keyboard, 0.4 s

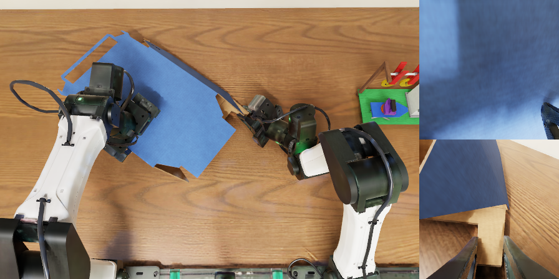R 92 865 367, -73 36 58, 59 -9 80, 24. L -158 766 280, 21 95 22, 60 -30 74, 93. Camera 883, 0 95 32, 100 0 0

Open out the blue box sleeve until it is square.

R> f1 x24 L> a7 r2 s7 k2 j2
